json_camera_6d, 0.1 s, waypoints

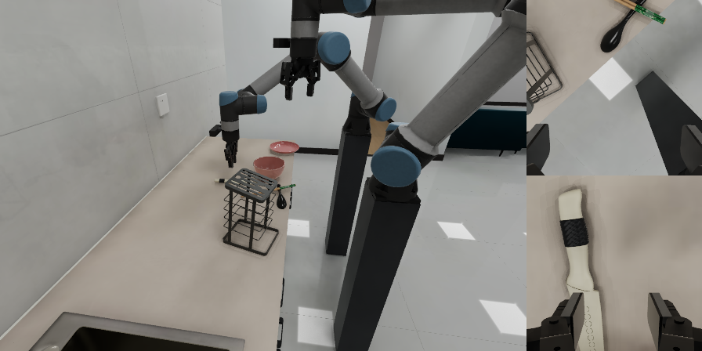R -140 -62 1134, 0 88 47, 16 -47 87, 42. L 112 -243 765, 0 88 48, 78 -30 55, 85. Camera 952, 0 -88 -48
{"right": {"position": [-0.140, -0.062, 1.134], "rotation": [-0.986, -0.079, 0.144, 0.164, -0.468, 0.868], "gripper": 0.042}, "left": {"position": [0.112, -0.243, 0.765], "rotation": [-0.629, -0.373, 0.682, 0.777, -0.297, 0.554], "gripper": 0.085}}

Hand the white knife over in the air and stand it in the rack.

{"right": {"position": [-0.157, -0.024, 1.126], "rotation": [-0.992, -0.052, 0.114, 0.125, -0.476, 0.870], "gripper": 0.042}, "left": {"position": [0.112, -0.243, 0.765], "rotation": [-0.629, -0.373, 0.682, 0.777, -0.297, 0.554], "gripper": 0.085}}
